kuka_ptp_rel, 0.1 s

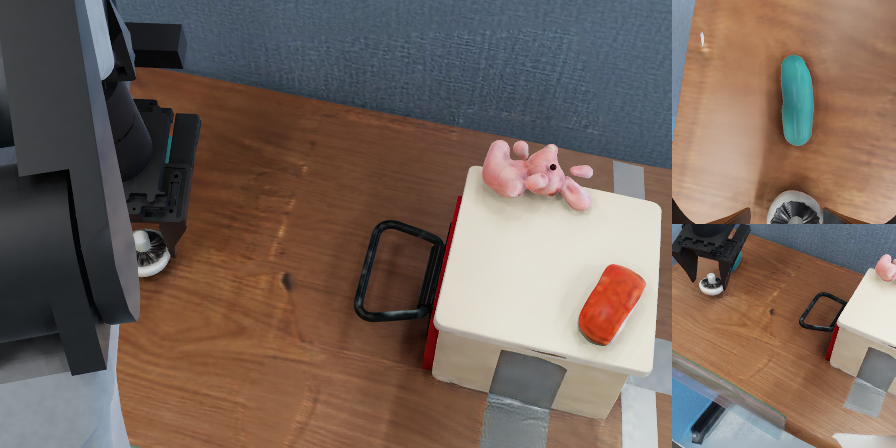R joints 25 116 80 -41 3 15, 347 166 23, 23 4 -97, 18 -98 0, 62. Camera -11 -97 610, 58 14 -81, 23 -97 0

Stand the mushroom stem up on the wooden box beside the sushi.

PTP_REL {A1 0.00, A2 0.00, A3 -0.11, A4 0.16, A5 0.02, A6 0.09}
GRIP(61.9)
